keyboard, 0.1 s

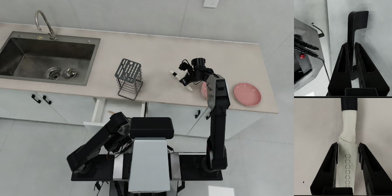R 247 938 647, -36 83 42, 75 0 66, 27. L -186 1116 324, -17 81 55, 7 -55 83, 8. Camera 988, 2 88 48, 100 -2 0

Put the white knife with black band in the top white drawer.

R> a2 r4 s2 x27 L> x8
